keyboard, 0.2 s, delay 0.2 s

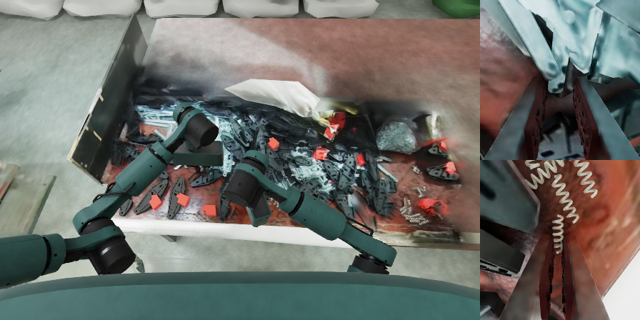R 32 671 222, 0 100 -1, 30 -1 -95, 4. L -125 672 351, 0 100 1, 100 0 -5, 16. Base. Head 0 60. Camera 684, 0 87 50, 100 0 0

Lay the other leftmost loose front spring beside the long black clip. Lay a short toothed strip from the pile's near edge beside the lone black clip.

R> x4 L> x13
